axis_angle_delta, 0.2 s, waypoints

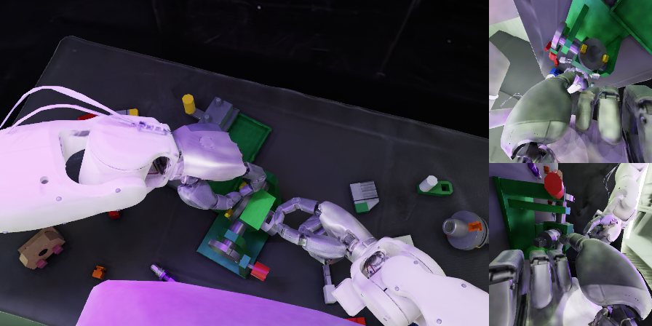R 376 -4 120, -16 97 -19, -76 1 65, 0, tips -35 -93 188, -35 -95 192, -21 -75 99, -2 -79 93, 15 -87 82. L 389 54 177, -11 -34 -94, 87 -49 7, 0, tips -37 93 188, -38 98 190, -20 75 102, 0 77 95, 19 83 84. Camera 187 3 796, 38 9 -92, 24 -97 0

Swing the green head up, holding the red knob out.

right position: 0.0 0.1 -0.2; rotation: -0.61 0.79 -0.06 0.2
left position: 0.0 0.0 0.0; rotation: 0.56 -0.25 0.79 0.2; thumb: 0.0 0.0 0.0; index: 0.0 0.0 0.0
